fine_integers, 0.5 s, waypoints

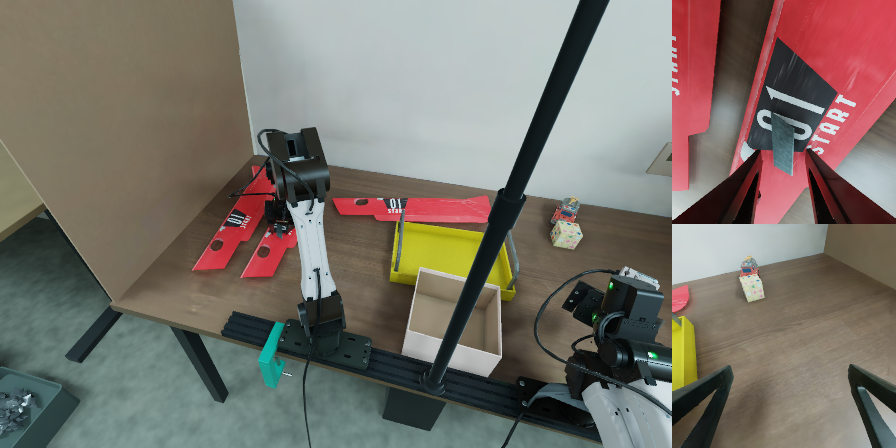R 189 -309 138, 81 -38 -45, -43 -90 -1, 94. L 311 485 38, 1 24 -97, 40 -89 -21, 36. Camera -355 126 725, 72 20 -67, 27 -96 0
18898,-30930,13755,24373,-5560,15060,9360,31114,48540,3824,-28463,-5869,-925,3618

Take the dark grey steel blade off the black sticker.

18899,-30930,13759,24372,-5562,15062,9360,30947,48495,3453,-28564,-5800,-833,0
